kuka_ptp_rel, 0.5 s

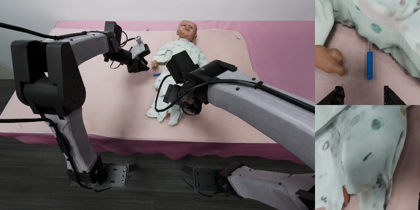R joints 33 88 63 -50 5 50, 274 -70 103, 24 6 -97, -30 -94 -13, 86. L joints -3 126 95 -39 44 60, 475 84 85, 20 -71 -67, -96 -29 2, 35. Camera 56 6 561, 41 3 -91, 4 -100 -1

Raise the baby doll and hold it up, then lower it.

R: PTP_REL {A1 1.00, A2 3.19, A3 -9.26, A4 12.43, A5 0.29, A6 0.69}
R: GRIP(85.9)
L: PTP_REL {A1 -0.02, A2 0.16, A3 -0.03, A4 0.13, A5 0.30, A6 0.27}
L: GRIP(34.5)
